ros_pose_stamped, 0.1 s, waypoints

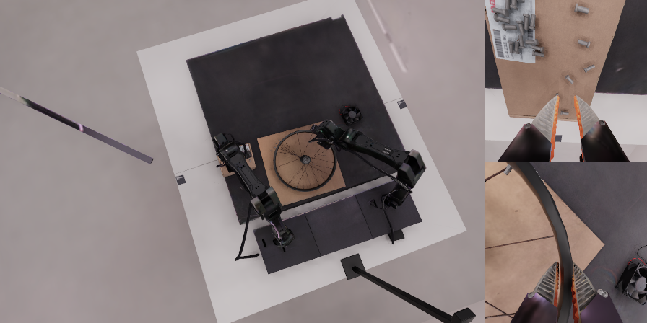R 412 -66 105, 40 1 -92, 60 -75 26, 14. L 420 397 122, 0 0 -100, -100 -4 0, 18. Camera 196 416 1303, 18 -6 -98, -33 -94 0
right_pose: {position: {x: 0.4119, y: -0.0662, z: 0.1053}, orientation: {x: 0.916, y: 0.344, z: 0.193, w: 0.069}}
right_gripper: {position: 0.0138}
left_pose: {position: {x: 0.4202, y: 0.3972, z: 0.1217}, orientation: {x: 0.720, y: -0.694, z: 0.003, w: 0.000}}
left_gripper: {position: 0.0178}

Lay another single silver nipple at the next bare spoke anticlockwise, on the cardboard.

right_pose: {position: {x: 0.4129, y: -0.0639, z: 0.1063}, orientation: {x: 0.917, y: 0.344, z: 0.192, w: 0.067}}
right_gripper: {position: 0.0094}
left_pose: {position: {x: 0.4338, y: 0.4077, z: 0.1292}, orientation: {x: 0.717, y: -0.696, z: 0.018, w: -0.028}}
left_gripper: {position: 0.0186}
